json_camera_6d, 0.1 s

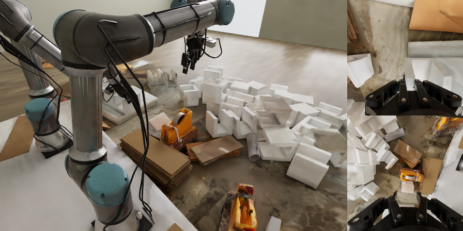R 71 -218 962, -17 77 62, -56 44 -70, 62. L -293 -94 1293, 24 63 74, -76 -35 55, 20. Camera 754, 0 -84 -54
{"right": {"position": [0.071, -0.218, 0.962], "rotation": [0.812, 0.463, -0.356, -0.560, 0.444, -0.699], "gripper": 0.062}, "left": {"position": [-0.293, -0.094, 1.293], "rotation": [-0.607, 0.693, -0.390, -0.757, -0.353, 0.551], "gripper": 0.020}}

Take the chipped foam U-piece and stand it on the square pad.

{"right": {"position": [0.071, -0.218, 0.962], "rotation": [0.812, 0.463, -0.356, -0.560, 0.445, -0.699], "gripper": 0.063}, "left": {"position": [-0.293, -0.094, 1.293], "rotation": [-0.606, 0.693, -0.389, -0.757, -0.352, 0.551], "gripper": 0.060}}
